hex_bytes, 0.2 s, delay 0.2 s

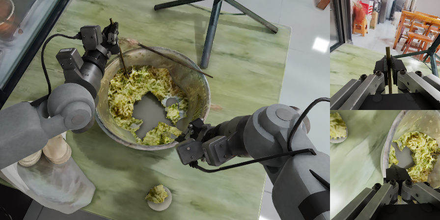R 31 720 298, -47 81 35, -38 -55 75, 1. L -135 661 602, 21 24 95, 95 -26 -15, 6. Camera 864, 0 89 46, 100 0 0

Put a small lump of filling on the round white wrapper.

7FF8027FA800800800FFF7F780C7FC800800800FFF
